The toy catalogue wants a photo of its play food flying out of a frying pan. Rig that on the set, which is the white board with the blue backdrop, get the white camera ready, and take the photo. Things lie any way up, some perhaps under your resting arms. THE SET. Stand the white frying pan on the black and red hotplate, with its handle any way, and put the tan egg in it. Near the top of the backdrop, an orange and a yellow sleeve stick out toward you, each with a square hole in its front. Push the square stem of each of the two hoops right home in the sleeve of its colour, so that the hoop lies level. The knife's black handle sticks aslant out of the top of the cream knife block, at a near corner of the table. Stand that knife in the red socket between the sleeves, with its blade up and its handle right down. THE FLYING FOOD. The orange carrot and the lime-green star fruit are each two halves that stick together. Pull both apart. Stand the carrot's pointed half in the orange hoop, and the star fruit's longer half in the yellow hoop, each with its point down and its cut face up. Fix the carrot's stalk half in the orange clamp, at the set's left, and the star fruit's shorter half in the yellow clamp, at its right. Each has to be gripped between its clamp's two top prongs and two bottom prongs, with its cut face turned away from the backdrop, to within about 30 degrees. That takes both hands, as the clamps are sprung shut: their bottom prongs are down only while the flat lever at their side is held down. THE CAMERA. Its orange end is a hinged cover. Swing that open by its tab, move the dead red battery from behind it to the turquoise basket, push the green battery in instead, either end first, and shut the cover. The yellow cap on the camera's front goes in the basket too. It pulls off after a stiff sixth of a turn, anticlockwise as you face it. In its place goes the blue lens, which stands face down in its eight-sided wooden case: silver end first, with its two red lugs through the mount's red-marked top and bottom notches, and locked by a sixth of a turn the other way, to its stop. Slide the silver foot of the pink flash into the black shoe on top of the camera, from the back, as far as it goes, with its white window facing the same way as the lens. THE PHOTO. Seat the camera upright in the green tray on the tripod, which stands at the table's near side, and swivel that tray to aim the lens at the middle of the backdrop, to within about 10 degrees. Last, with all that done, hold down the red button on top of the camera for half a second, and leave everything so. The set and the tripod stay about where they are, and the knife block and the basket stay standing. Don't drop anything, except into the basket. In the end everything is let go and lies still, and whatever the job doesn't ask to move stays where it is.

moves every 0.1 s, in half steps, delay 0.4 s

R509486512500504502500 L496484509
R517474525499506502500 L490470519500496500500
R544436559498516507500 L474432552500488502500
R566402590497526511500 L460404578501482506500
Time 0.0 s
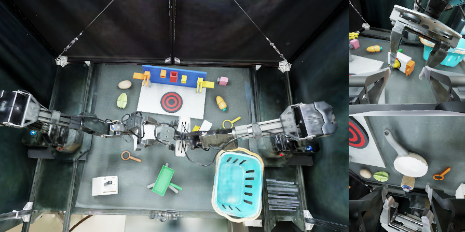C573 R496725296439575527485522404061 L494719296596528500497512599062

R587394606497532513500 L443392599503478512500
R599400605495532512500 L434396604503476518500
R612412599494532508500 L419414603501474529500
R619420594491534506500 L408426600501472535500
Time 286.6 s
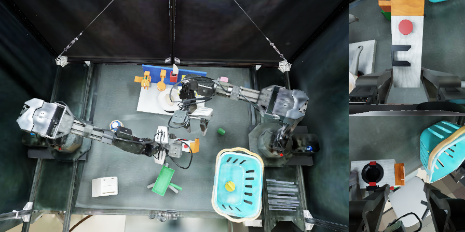C573 R527714293515571431584453471054 L506740289558579518514468594040

L505496497
L503498497
L504496499
hold
R499508496498500500500
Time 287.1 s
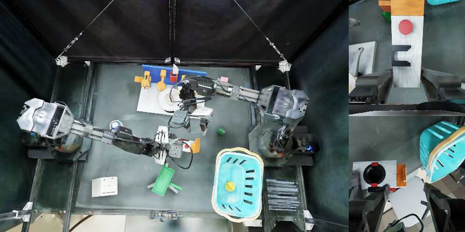C573 R527714293516571431583453471054 L507740289559579517514468594040

R500512494
R502518483 L501498498
R505524478497500503500
R503526472
R504522468
R506518467
R505514470
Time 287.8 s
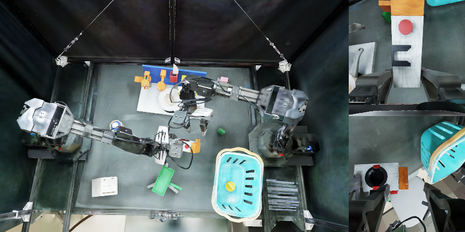C573 R527717293515570430583453470054 L507739289560578517514469594040

R504506476
R503502481
R504498484
R501492489
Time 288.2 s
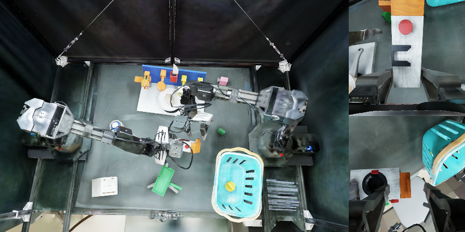C573 R528722289515570430583452470054 L507739289560578517514469594040

R501490489
R501490489
R501490489
R501492489
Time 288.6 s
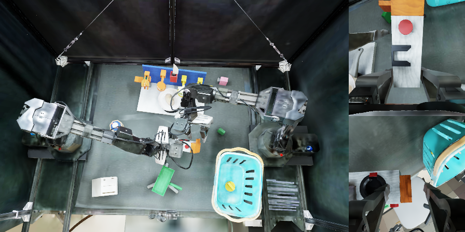C573 R528723288515569430582452470054 L507739289560578517514469594040

R501490489
R501490489
R501490489
R501490489
R501490489
R502494491
R501496496
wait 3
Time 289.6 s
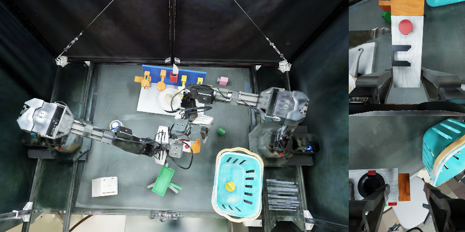C573 R528722287515570430583453471054 L507739289560578517514469594040

R501496498
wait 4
R500500500500500500460
R500500500500500500460
R500502500500500500460
R500500500500500500478
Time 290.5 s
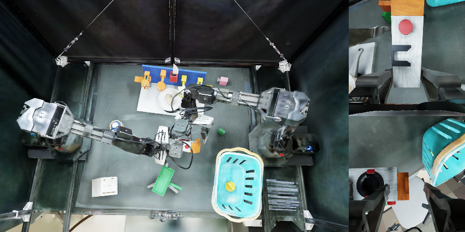C573 R528722287514570430584454471054 L507739289560578517514469594040

R500500500500500500495
R500500500500500500495
R500502500500500500495
R503500495504508501495
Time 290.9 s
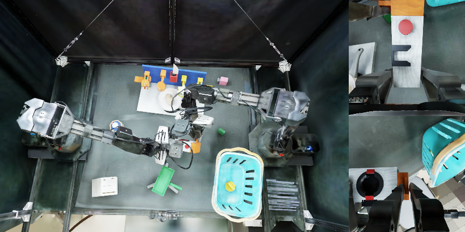C573 R528722287514570430584454471005 L507739289560578517514469594040

R504500493509516502495
R511498485522536507495
R515496478534552512495
R516498473539562517495
R513500472542562518495
R509504471542562518495
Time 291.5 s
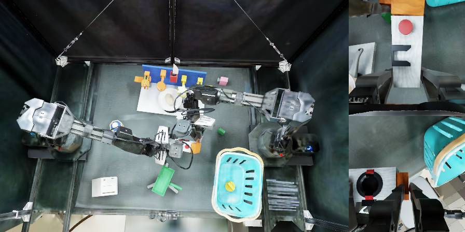C573 R529721286506574433581457460005 L507739289560578517514469594040

R507508469542562518495
R501508471544560518495
R497510472544560518495
R493514473544558520495
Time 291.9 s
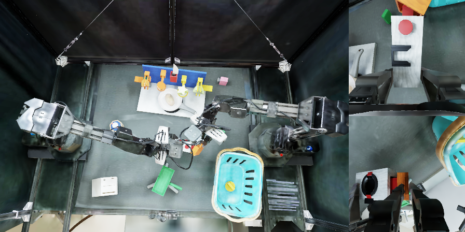C573 R532720281476587458560479423005 L508739289560578517514469594040

R490516476546556519495
R486518477548554517495
R482518478550554516495 L499502504
R478518477551556514495
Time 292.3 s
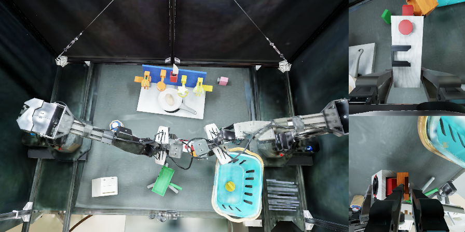C573 R533721275457590494524505403005 L507739288560578517514469594040

R474520478551558514495
R475518482547554513495
R475518484545552513495
R474516488538546511495
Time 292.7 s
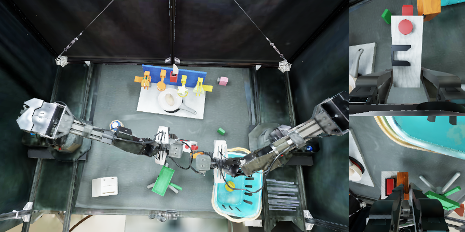C573 R532723270454582533485530406006 L507739289560578517514469594040

R475516490535542510495
R477514491529534509495
R478512495527530510495
R481510497523524509495 L501500496
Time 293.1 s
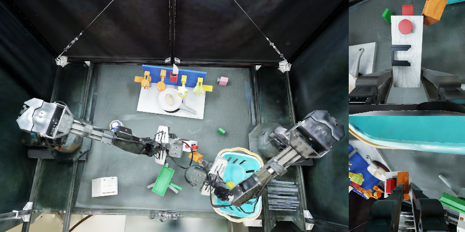C573 R529726267466567566452548426006 L507739289560578517514469594040

R483510496520520507495 L501498496
R485508498514514505495 L501502496
R487506499511508503495
R489504499507504502495
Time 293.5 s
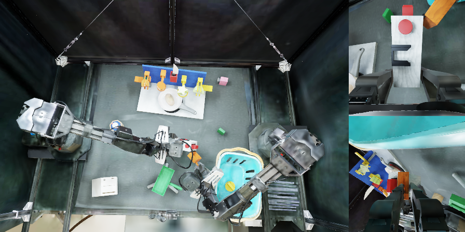C573 R526728266478555580437555445006 L507739289560578517514469594040

R492504500507502502495
R490504501
R492502502
R492502502
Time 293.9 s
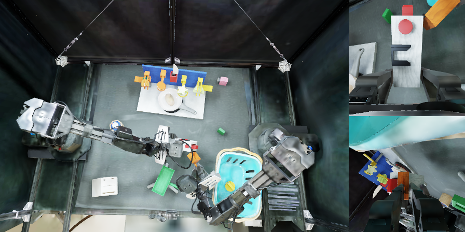C573 R526728266483551584433556452006 L507739289560578517514469594040

R492502500
R492502502
R492504500
R492502500
R492502502
R492502502
R490502501
R492502502
R492502502
R492502502
R492502502
R492502502
R492500500
R494498500
R494498500
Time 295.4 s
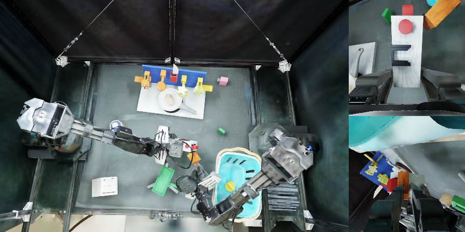C573 R526729265483551585432556453006 L507739289560578517514469594040

R494498501
R494498500
R494498500
R494498500
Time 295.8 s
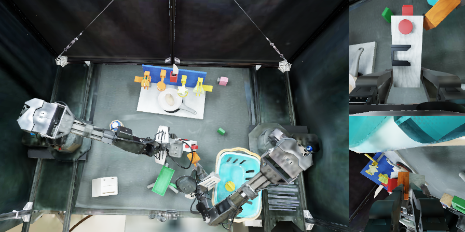C573 R525729266484550585432557454006 L507740289559579517514469594040

R494498500
R494498501500498502540
R494498501500498502540
R498500499498498500538
R500500498498500500519
R500500502500500500506
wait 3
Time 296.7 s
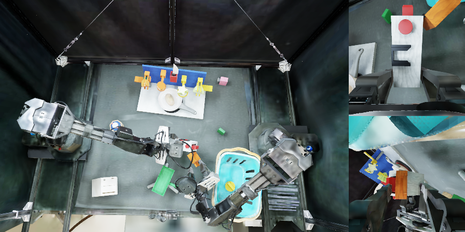C573 R524729266482549585432557453052 L508739289560578517514469594040

R502498493
R503494489
R509482469
R511474454
R500474452506488492500
R488474460515478486500
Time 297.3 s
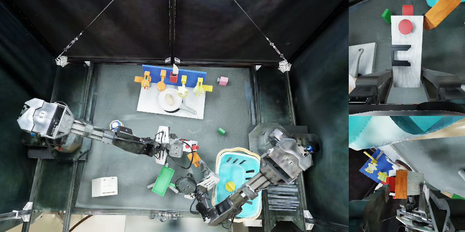C573 R524728265482549586432557453053 L508739289560578517514469594040

R470476471527464477500 L495496503
R459476477536454472500 L490492502
R454476481538448472500 L455466503501504504490
R451476479538446472500 L421442506502506508490
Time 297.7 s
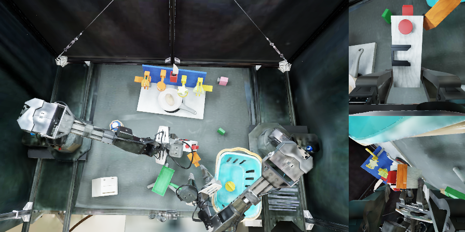C573 R524724258479546586438562452053 L508739289560578517514469594040

R454480483540446469500 L397430501499508513490
R454480483540446469500 L385438492499512519490
R457482484536450472500 L388458475494520526490
R461480483533452475500 L396474458491526531490
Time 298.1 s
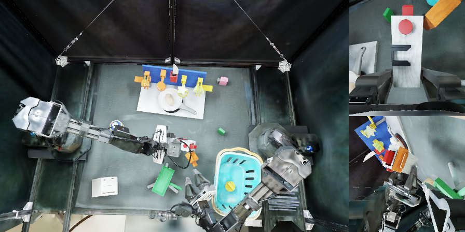C573 R516720254460532586467582453053 L502734290559579517516468593040

R467476486528458479500 L424490443488530534490
R472472488524462481500 L448500433486532535490
R477474491519468485500 L476502432485530529490
R480476493515472486500 L495502433486526524490
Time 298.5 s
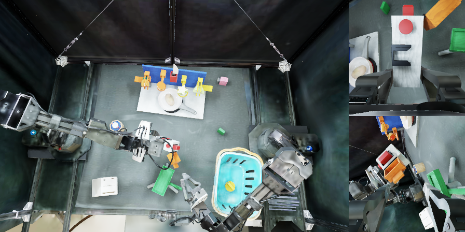C573 R508719252439523576499596471053 L483723287550586510531472591040

R483480498512480489500 L507508445488520519490
R486482502511484493500 L510508452489516515490
R491484506505490497500 L511508464492512510490
R494486508501494498500 L510506473494508508490
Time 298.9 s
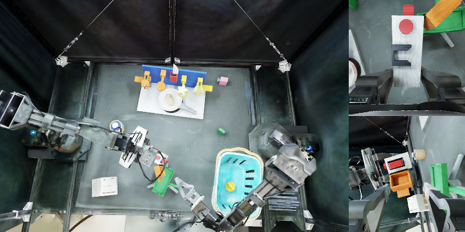C573 R504716248427520565516598487053 L476722277534594495552485584040

R498486509 L506506484497504505490
R498490509 L506506490
R501488512 L504506493
R501488512 L504506493
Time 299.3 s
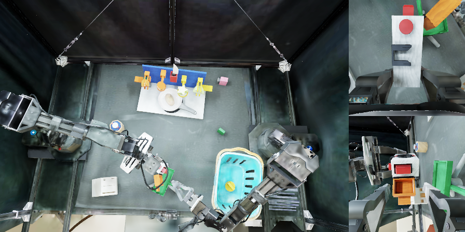C573 R502716247422520559521598495053 L477723271527596489559492580040

R501488512 L502504493
R501490510 L504504493
R501490510 L502504493
R500492508 L503502495
R501492506 L501504496
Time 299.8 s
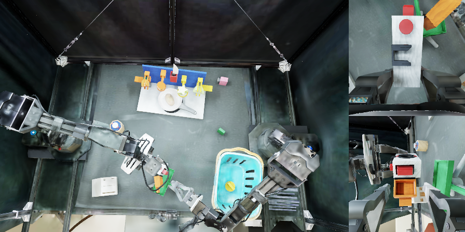C573 R502715247422520559522597495053 L478723270526596489560493580040

R501492506 L501504496
R501494506 L501504496
R501492506 L501504496
R501492506 L501504496
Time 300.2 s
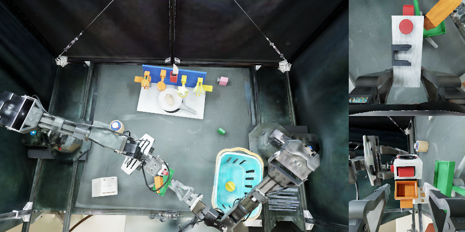C573 R502715248422520559521598495053 L478724270526596488560493580040

R501492506 L501502498
R499496504
R499498504
hold
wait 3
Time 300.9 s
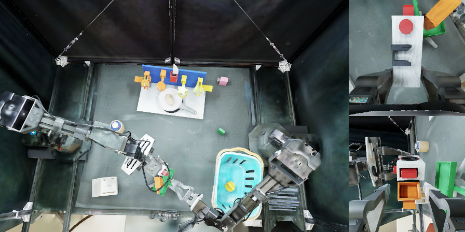C573 R502714248422520559521598494053 L478724270526596488560494580040

R497504505502500501500
R494506508503498503500
R483508515503498505500
R476514520
R472514521
R471518522
R474522519
R475520515
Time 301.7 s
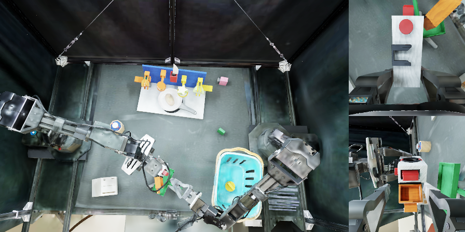C573 R500713250421518559518598495053 L478724270526596488560494580040

R482516509
R486514503
R491512498
R493510496
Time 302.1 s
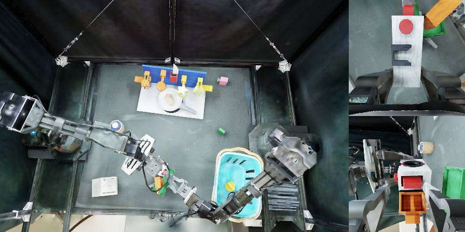C573 R495715255421518559518598495053 L478724270526596488560494580040

R495512495
R493510496
R495510495
R495510495
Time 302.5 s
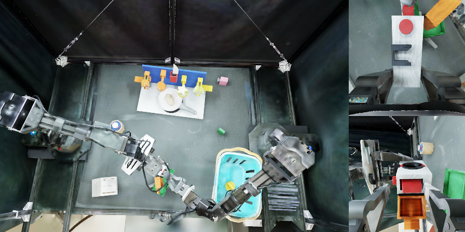C573 R494715256421518559519598495053 L478724270526596488560494580040

R495510495
R495510495
R495510495
R495510495
R495508495
R495506497
R498504499
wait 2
R498502499502500500460
R498502500502500500460
